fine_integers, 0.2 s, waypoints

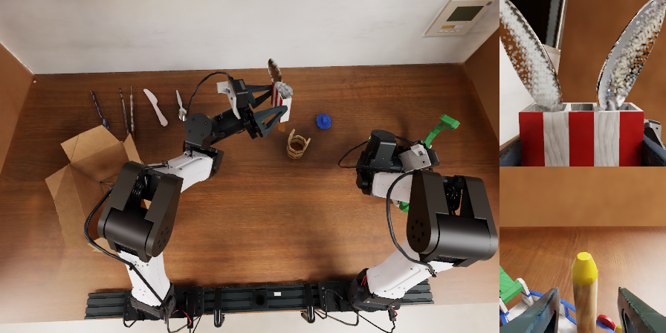R 318 -463 110, 5 -99 -16, -100 -6 0, 39. L 427 -45 286, 30 -91 28, -95 -25 19, 66. Camera 67 31 793, 36 -2 -93, -3 -100 0
31830,-46335,11007,13740,-12977,11623,3941,42703,-4526,28558,12346,-7197,14299,6583

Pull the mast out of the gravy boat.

31996,-46351,10030,14053,-12969,11573,3952,42700,-4527,28564,12332,-7204,14311,5998
